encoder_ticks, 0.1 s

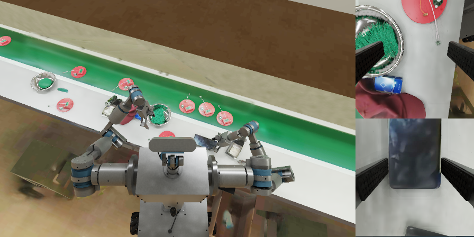R joints 114 -50 -105 -111 65 102 -37, 315 -263 22, 12 36 -92, 94 -34 -1, 77. L joints -130 -93 133 -101 -41 123 46, 426 158 138, -5 -16 -99, -94 33 0, 92. Camera -187 -8 1364, 47 -1 -88, 1 -100 2
3348,1474,857,790,2785,3206,1630,77,567,986,3564,896,1585,3449,2569,92

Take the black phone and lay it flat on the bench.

3348,1476,859,789,2786,3209,1630,60,567,986,3564,896,1585,3449,2569,93
